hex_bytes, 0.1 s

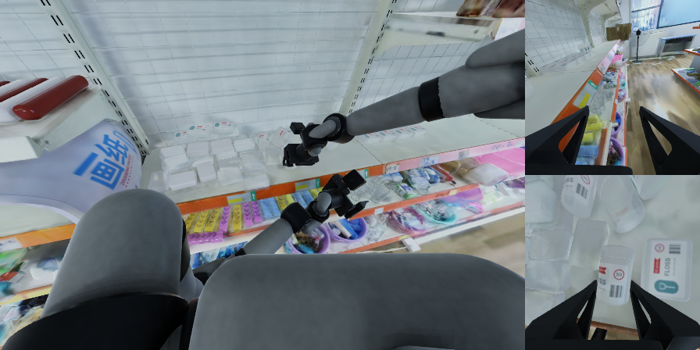R 107 407 451, -29 85 43, 94 18 28, 51. L 306 424 329, 91 17 37, 35 13 -93, 79. Base. Camera 434, 0 72 69, 100 -1 0

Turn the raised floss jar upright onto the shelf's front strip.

8037F17ED8098057FFA9D8008008008008008001F2800800800
